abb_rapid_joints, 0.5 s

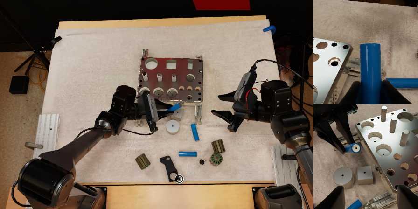R joints 11 57 -41 36 -42 -43, 260 -128 212, 37 75 -55, 89 -45 -1, 47. L joints -24 88 -34 -9 48 24, 284 26 119, 17 -89 -43, -98 -20 4, 18. Camera -40 9 987, 37 6 -93, 0 -100 -7
T_ROB_R: MoveAbsJ [10.5,57.2,-41.4,36.4,-42.5,-42.9], vmax, fine, tool0;
T_ROB_R: g_MoveTo 46.9;
T_ROB_L: MoveAbsJ [-24.1,88.5,-34.0,-8.7,47.9,23.5], vmax, fine, tool0;
T_ROB_L: g_MoveTo 17.7;

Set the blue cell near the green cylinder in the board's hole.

T_ROB_R: MoveAbsJ [16.7,79.8,-60.9,49.6,-49.6,-63.7], vmax, fine, tool0;
T_ROB_R: g_MoveTo 46.2;
T_ROB_L: MoveAbsJ [-23.5,87.1,-34.6,-10.1,49.6,22.1], vmax, fine, tool0;
T_ROB_L: g_MoveTo 0.0;
